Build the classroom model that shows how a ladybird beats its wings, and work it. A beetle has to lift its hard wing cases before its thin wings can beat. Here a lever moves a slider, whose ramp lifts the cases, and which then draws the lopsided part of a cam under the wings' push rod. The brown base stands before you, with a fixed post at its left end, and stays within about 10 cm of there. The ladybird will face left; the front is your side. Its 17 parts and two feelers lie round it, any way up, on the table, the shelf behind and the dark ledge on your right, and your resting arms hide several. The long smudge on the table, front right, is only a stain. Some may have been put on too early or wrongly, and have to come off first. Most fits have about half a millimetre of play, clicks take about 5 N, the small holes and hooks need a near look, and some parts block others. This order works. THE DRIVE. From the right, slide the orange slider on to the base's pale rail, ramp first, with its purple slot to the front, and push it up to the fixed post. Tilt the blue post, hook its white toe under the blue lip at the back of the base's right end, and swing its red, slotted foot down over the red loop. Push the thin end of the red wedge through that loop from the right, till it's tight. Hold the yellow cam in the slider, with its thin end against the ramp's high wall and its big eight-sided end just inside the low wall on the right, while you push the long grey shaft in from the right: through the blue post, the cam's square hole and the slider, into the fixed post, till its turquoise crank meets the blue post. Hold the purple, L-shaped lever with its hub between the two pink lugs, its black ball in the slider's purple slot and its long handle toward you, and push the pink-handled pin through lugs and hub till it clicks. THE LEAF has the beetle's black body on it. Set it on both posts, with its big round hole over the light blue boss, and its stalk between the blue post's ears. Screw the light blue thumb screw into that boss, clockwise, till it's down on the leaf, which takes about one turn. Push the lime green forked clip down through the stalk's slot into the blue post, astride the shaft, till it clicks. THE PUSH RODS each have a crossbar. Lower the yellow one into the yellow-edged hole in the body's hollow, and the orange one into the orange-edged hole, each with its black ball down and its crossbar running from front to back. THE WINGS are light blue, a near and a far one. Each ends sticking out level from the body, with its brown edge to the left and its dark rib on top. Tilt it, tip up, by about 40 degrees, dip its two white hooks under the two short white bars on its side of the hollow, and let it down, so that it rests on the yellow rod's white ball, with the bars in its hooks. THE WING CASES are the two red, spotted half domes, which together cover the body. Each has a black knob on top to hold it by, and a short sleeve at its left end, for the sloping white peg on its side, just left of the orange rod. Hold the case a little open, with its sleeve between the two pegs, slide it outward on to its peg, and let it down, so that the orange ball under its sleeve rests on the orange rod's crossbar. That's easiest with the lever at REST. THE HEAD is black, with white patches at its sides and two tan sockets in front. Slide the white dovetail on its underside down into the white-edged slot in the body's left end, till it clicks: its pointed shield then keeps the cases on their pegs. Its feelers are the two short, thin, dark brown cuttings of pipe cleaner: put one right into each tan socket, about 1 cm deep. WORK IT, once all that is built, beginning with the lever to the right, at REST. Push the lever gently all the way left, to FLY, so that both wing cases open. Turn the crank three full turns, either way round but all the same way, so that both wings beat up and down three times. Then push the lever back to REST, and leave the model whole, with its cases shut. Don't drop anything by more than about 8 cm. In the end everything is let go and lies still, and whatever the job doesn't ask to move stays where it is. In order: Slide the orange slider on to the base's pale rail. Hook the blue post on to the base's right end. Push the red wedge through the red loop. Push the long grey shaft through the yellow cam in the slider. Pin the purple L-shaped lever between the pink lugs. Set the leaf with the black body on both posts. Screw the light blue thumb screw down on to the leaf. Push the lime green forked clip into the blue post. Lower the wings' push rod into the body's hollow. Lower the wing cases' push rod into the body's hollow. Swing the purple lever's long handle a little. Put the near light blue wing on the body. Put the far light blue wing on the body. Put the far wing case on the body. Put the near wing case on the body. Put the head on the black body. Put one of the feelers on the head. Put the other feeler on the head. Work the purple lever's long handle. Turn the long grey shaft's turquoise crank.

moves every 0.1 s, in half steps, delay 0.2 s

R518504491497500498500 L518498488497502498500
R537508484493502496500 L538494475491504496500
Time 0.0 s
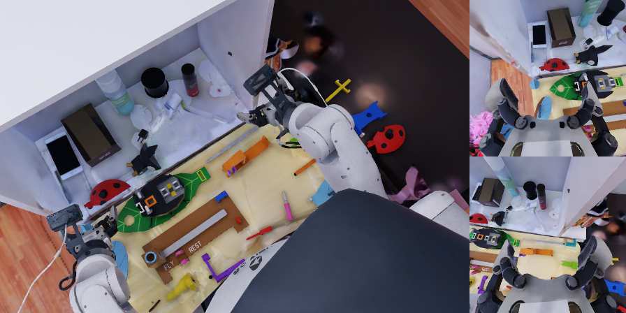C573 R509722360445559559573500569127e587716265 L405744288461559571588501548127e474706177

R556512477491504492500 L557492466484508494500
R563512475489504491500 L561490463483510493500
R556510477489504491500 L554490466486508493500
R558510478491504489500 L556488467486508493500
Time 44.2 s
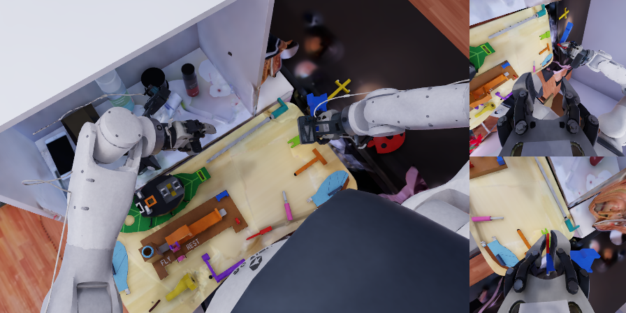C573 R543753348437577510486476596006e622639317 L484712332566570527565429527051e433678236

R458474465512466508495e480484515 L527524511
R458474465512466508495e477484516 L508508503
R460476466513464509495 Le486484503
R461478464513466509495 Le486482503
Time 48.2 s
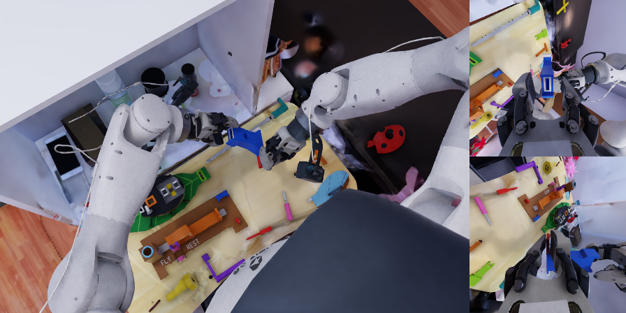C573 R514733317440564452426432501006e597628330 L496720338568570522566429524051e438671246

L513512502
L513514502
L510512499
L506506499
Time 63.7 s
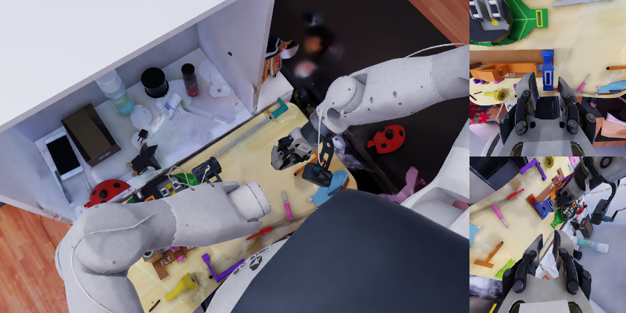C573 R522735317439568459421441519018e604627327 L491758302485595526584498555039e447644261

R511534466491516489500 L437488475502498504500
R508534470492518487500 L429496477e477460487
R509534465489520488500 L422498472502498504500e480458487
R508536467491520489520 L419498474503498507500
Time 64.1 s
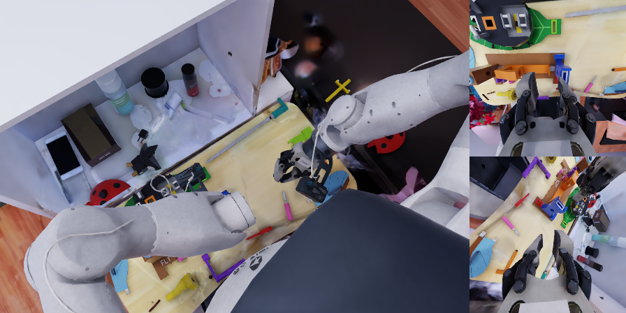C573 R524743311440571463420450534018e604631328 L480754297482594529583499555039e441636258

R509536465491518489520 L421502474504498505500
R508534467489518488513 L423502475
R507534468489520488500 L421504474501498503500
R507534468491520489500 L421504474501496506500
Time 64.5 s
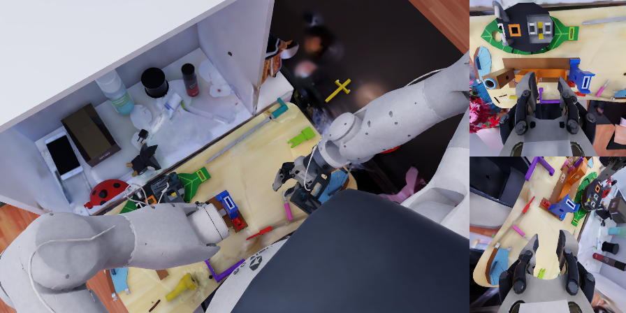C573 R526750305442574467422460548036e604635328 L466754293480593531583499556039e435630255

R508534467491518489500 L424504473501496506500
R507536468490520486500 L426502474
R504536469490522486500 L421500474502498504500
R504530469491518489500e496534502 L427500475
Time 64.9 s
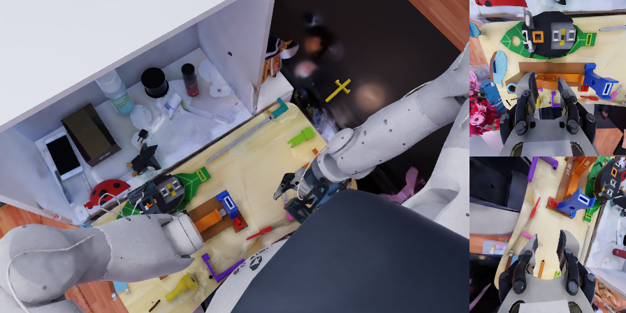C573 R528757300444578471427471562038e603641329 L452754288478592532582500557039e429628250

R505534467489520488500e493538503 L437500475501498503500
R502542468488526485500 L442498478502498501500
R501544467488528482500 L461498486
R500542471486528481500 L483500493
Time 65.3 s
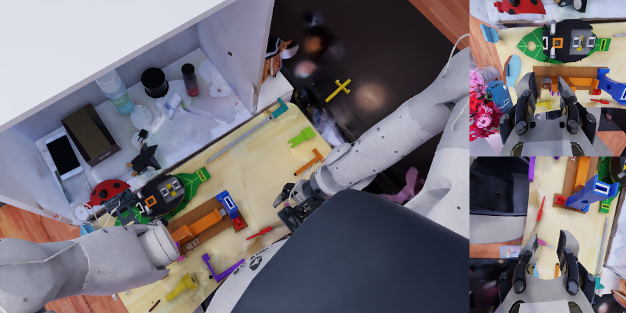C573 R529764294447581474436482575038e602648330 L439754284477591533582500557039e425625245

R494540477488526482500
R492536483489524483500
R492524487492516490500
R493518493498506496500
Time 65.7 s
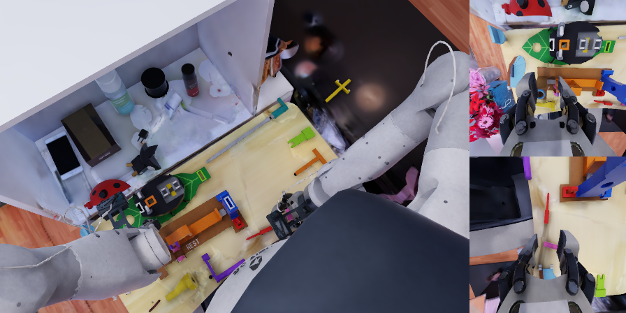C573 R529773289454586477452497588038e597655332 L436754282477591533582500558039e423624243

R492518497
R492518497
R492516497
R491514496
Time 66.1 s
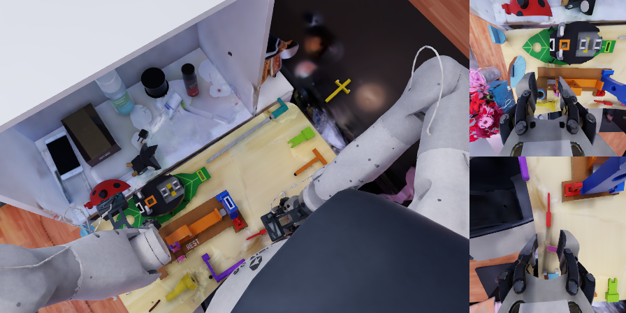C573 R527776287455587477456501590038e593659332 L436754282476591533582500558039e423624243

R491514499500502500500
R491514499e497516498
R494508498
R498504499
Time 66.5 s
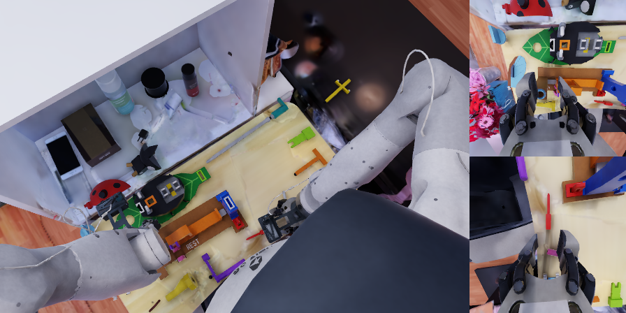C573 R526779287455587478457501590038e591661332 L436754282476591533582500558039e423624243

hold
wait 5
R492514497
R486526493
R486520493
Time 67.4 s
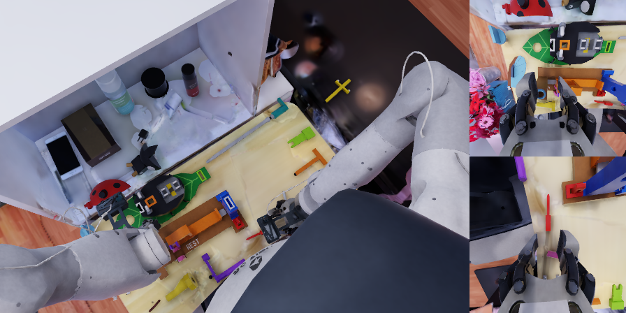C573 R525780287455587478457501590038e590663332 L436754282476591533582500558039e423624243

R490516493
R489516495
R490516493
R489514495
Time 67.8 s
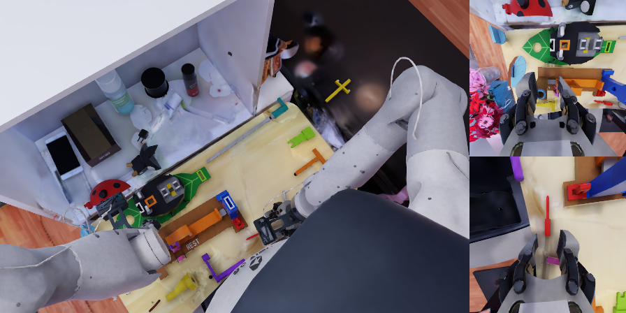C573 R523784286455587478457501590038e587667332 L436754282476591533582500558039e423624243

R492510494
R491510496
R492512494
R491512496
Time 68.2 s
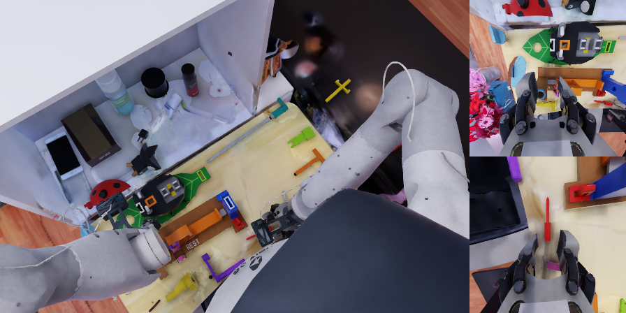C573 R522787285456587478457501590038e585669331 L436754282476591533582500558039e423624243

R495506497
R497500498
R497500498499500502463
R497500498499500502463
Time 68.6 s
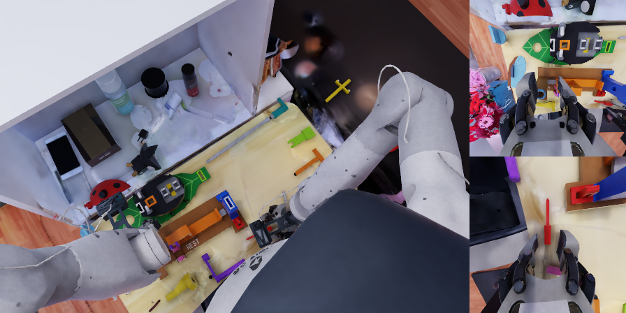C573 R521789285456587478457501590038e583671331 L436754282476591533582500558039e423624243

R498500499500500500475
R498498499500500500489
R498498499500498500489
R498498499500500500489
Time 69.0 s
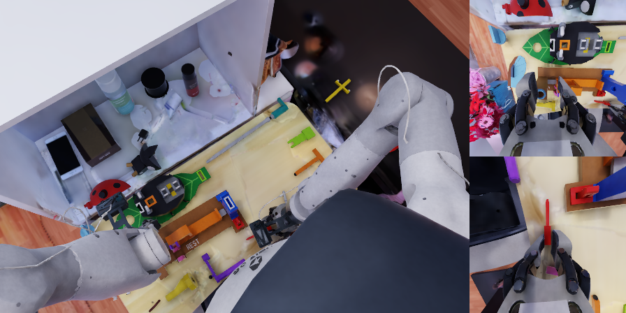C573 R521789285455587478457501590012e583670331 L436754282476591533582500558039e423624243

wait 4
R500488500
R500474500
R500454507500498500490
R498442513500496500490
R490452539502492501490
R486466560502490501490
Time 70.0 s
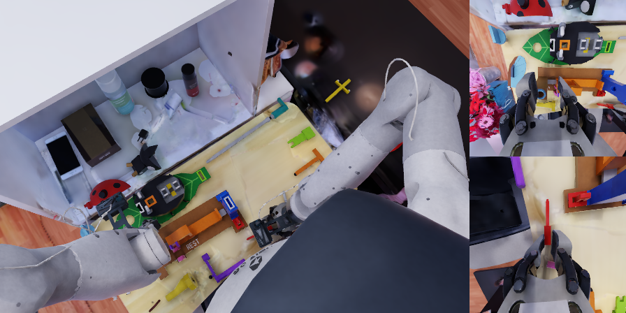C573 R521782285456587477456501590012e585666332 L436754282476591533582500558039e423624243

R484480567504494501490e519474501
R487496559504494501490e512490501
R489508548502494501490
R490512544502496501490
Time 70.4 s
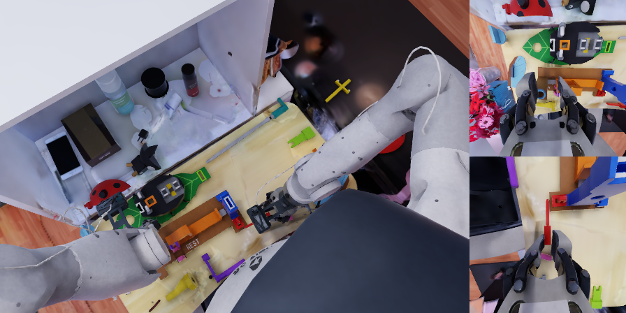C573 R519776294458587475450501587012e588660333 L436754282476591533582500558039e423624243

R491510535503496499490
R494504520
R496508509
R498514503
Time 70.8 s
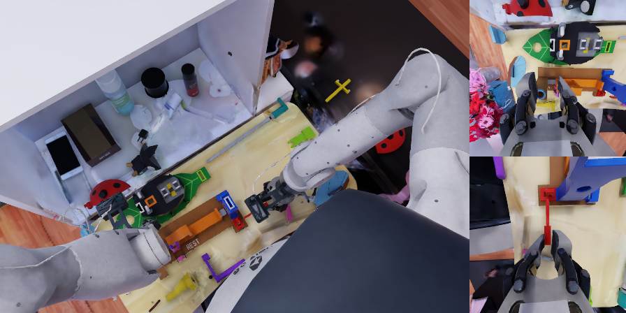C573 R518778301459587474447500585012e587660334 L436754282476591533582500558039e423624243

R499518502
R498516503
R499514504
R499514504
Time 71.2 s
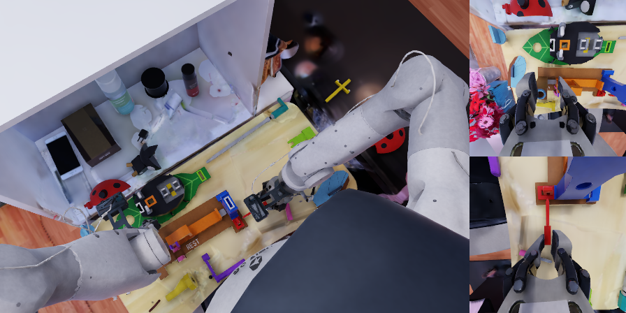C573 R517781301459587474447500585012e586661334 L436754282476591533582500558039e423624243

R499512502
R499506502
hold
R498500503
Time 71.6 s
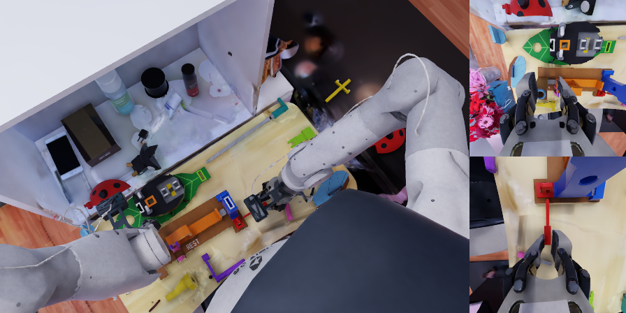C573 R517783301459587474447500585012e585662333 L436754282476591533582500558039e423624243

R498500503
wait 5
R492500494500498500490
R483502489
R487502491
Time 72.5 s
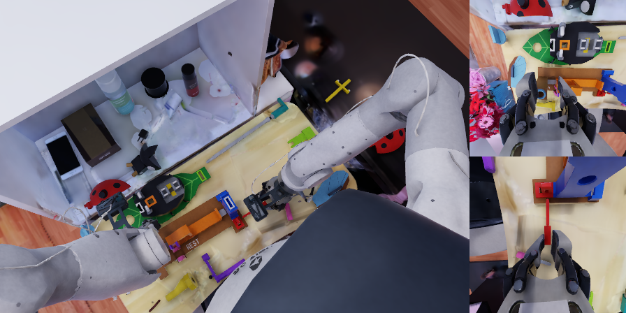C573 R517783301459587474447500585012e584662333 L436754282476591533582500558039e423624243

R492502494
R492502494
R488500492
R488500492
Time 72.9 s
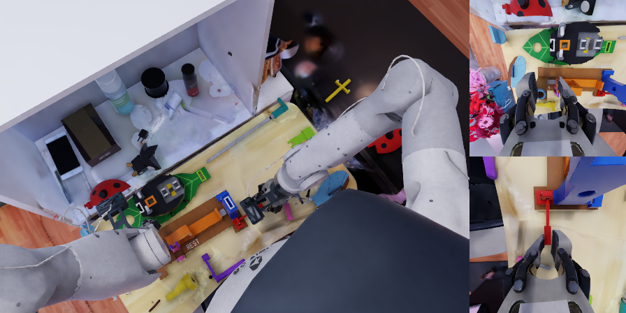C573 R514783300459587474446500584012e582663333 L436754282476591533582500558039e423624243

R493500496
R493500496
R490502493
R492500494
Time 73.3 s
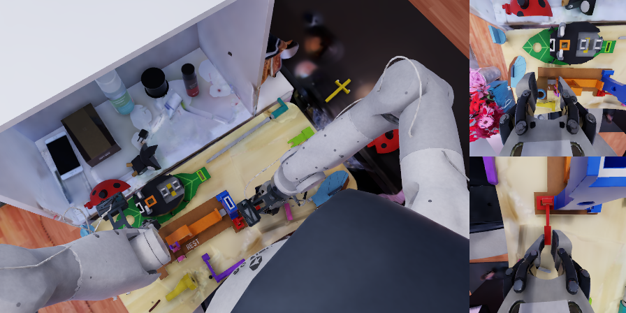C573 R512783298459587474446500584012e580664333 L436754282476591533582500558039e423624243

hold
hold
hold
hold
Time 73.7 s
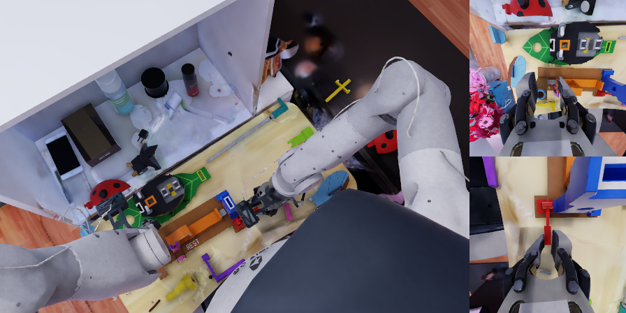C573 R511784298459587474446500584012e579664333 L436754282476591533582500558039e423624243

R495500497
R488500492
R484500492
R486500493
R489500495
R486498493
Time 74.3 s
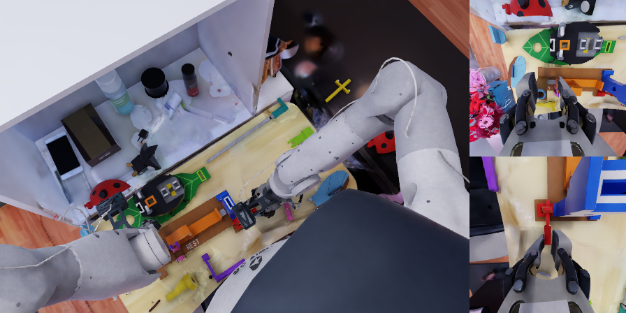C573 R510784297459588474446500584012e578665333 L436754282476591533582500558039e423624243

R482498491
R484498492
R486496493
R486496493
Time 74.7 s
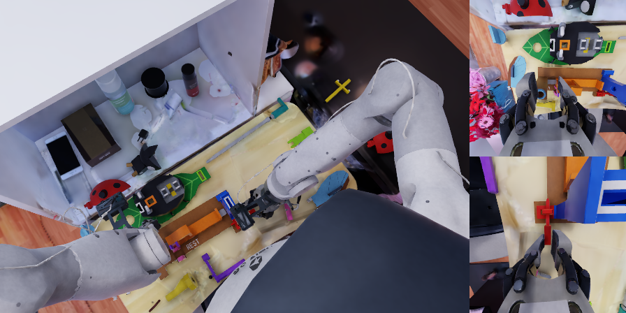C573 R509784296460588474447500585012e577665333 L436754282476591533582500558039e423624243

R486496493
R486496493
R486496493
R486496493
R486496493
R486496493
R486496493
R486496493
R486496493
R486496493
R486496493
R491498496
R497498498500500500490
R498500499
R497500498500500500517
R497500498499500502517
R498500499499500502514
